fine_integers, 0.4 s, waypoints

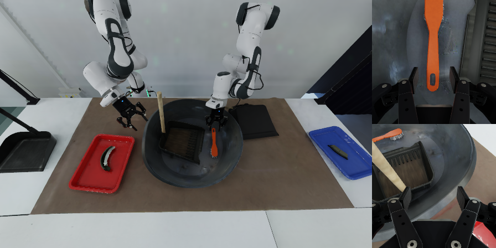R 562 -242 219, 44 59 -67, 80 -60 -1, 74. L 496 179 71, 44 -4 -90, -9 -100 0, 53. Camera 977 -40 803, -58 4 -81, 3 100 3
56174,-24187,21851,-23088,-11537,-10127,7402,49592,17891,7083,30388,-1370,7031,5287

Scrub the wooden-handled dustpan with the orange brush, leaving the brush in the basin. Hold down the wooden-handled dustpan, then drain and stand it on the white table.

50817,-17344,21754,-21584,-13052,-9832,7397,49591,17889,7083,30402,-1362,7024,5249
